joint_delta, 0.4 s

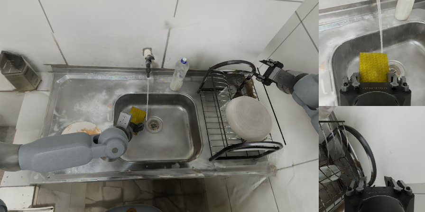R joints 87 25 -132 89 42 -16 -24, 641 -517 273, 80 -3 -60, 55 -38 75, 44. L joints -2 -53 63 -111 -112 20 -60, 518 -15 13, 60 -26 -76, -39 -92 0, 65. Camera 147 -1 864, 46 -14 -88, -6 -99 12

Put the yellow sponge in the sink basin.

R500500500500500500500499 L596461529542603465528460
